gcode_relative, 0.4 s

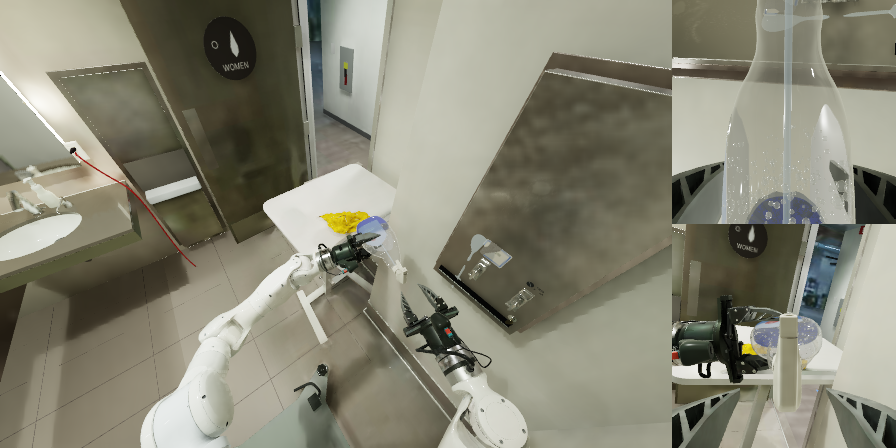R 560 139 175, 28 96 -6, 94 -27 20, 56. L 625 352 154, 89 -36 28, 25 -14 -96, 56. Camera 204 11 780, 40 57 -72, 82 -57 1

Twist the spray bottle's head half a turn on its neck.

T1 G91 G1 X0.0 Y0.0 Z0.0 A0.0 B0.0 C0.0 S55.5
T2 G91 G1 X0.1 Y0.1 Z0.4 A0.0 B0.0 C0.0 S14.8
